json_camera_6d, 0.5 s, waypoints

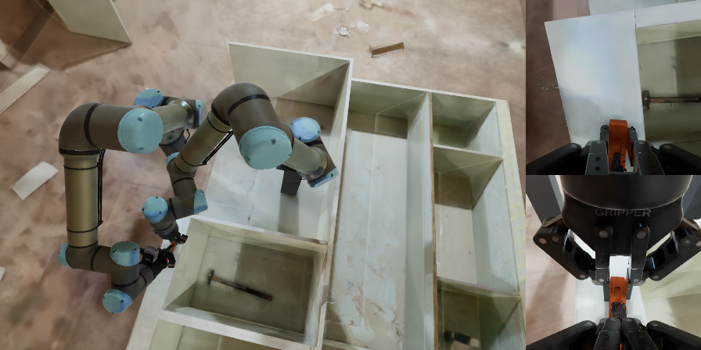R -365 292 1115, 20 -23 95, 94 31 -12, 0. L -352 263 1138, -6 52 85, 94 32 -13, 21. Camera 1586, 0 -38 -93
{"right": {"position": [-0.365, 0.292, 1.115], "rotation": [0.267, -0.921, -0.282, 0.942, 0.311, -0.124], "gripper": 0.000}, "left": {"position": [-0.352, 0.263, 1.138], "rotation": [0.338, -0.792, 0.508, 0.939, 0.318, -0.129], "gripper": 0.021}}

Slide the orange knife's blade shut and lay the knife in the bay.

{"right": {"position": [-0.364, 0.290, 1.116], "rotation": [0.266, -0.921, -0.283, 0.942, 0.311, -0.125], "gripper": 0.000}, "left": {"position": [-0.352, 0.262, 1.139], "rotation": [0.338, -0.794, 0.505, 0.939, 0.318, -0.130], "gripper": 0.000}}
